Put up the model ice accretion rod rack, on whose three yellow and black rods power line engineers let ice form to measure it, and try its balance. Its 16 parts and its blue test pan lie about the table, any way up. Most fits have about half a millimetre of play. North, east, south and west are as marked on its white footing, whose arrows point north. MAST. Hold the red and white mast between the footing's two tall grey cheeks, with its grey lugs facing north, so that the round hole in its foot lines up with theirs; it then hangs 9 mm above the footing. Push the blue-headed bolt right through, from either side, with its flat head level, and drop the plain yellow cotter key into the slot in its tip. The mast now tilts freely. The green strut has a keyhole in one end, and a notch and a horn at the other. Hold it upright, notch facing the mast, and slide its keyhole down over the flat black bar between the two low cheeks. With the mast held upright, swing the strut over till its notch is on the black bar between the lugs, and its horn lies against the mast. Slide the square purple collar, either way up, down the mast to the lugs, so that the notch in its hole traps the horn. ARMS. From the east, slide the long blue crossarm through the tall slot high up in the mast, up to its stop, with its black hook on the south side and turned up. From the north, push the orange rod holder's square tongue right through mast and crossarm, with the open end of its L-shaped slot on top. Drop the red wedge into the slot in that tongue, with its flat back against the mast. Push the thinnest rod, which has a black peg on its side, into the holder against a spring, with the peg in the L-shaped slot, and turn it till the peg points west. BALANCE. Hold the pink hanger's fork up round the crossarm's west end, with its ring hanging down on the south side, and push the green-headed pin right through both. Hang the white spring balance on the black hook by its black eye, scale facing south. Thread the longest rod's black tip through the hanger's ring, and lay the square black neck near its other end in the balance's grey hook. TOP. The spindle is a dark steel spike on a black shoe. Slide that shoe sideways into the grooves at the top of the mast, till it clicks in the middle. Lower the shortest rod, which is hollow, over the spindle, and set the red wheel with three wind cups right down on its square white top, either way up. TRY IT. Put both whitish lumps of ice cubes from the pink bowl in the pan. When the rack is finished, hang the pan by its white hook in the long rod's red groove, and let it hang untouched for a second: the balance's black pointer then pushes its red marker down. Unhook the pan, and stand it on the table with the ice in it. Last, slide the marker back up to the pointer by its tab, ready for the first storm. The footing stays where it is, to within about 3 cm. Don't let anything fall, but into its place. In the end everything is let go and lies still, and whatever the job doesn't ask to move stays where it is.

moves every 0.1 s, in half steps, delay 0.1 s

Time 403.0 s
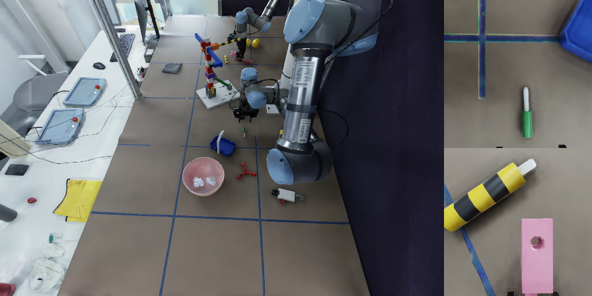C554 R530750640504600497544501590041 L525735464500600500400500500057

R502506496
R500504496
R500502496
hold
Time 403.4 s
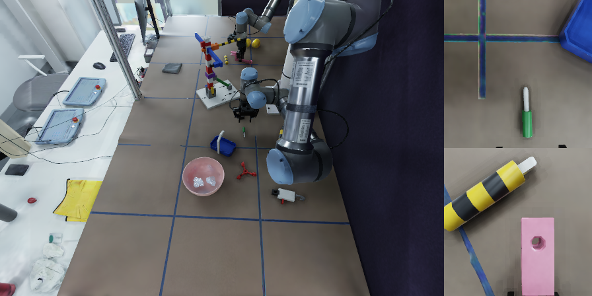C554 R531751639504600497544501590041 L525735464500600500400500500057

hold
hold
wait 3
R500500500502500500460
R500500500502500500460
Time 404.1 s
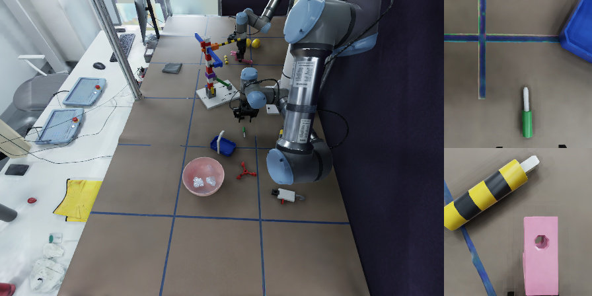C554 R531751639504600497544501590041 L525735464500600500400500500057

R500500500502500500460
hold
R500498498500500500474
R500498500498500500487
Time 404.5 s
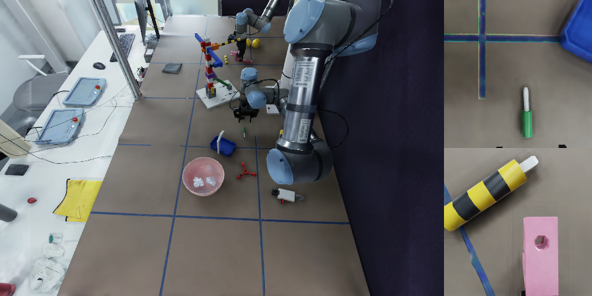C554 R531751639504600498544500590013 L525735464500600500400500500057

R500498500498500500487
R500500500498500500487
hold
hold
R500502504
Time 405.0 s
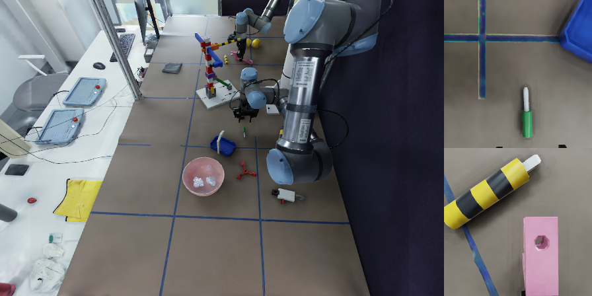C554 R531751639504600497544501590013 L525735464500600500400500500057

R500502504
hold
hold
R500484500
